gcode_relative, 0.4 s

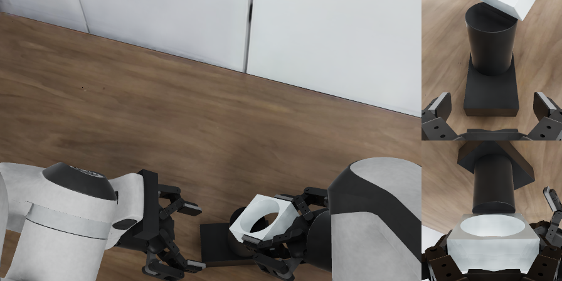R 399 -51 149, 27 72 -64, -94 35 0, 69. L 377 48 55, 28 -71 -65, -93 -38 0, 85. Camera 110 -61 833, 49 16 -86, 31 -95 0

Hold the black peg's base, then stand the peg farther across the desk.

T1 G91 G1 X0.1 Y4.6 Z-7.8 A0.0 B0.0 C0.0 S29.6
T2 G91 G1 X-2.1 Y6.1 Z-0.2 A0.3 B0.0 C0.1 S84.8
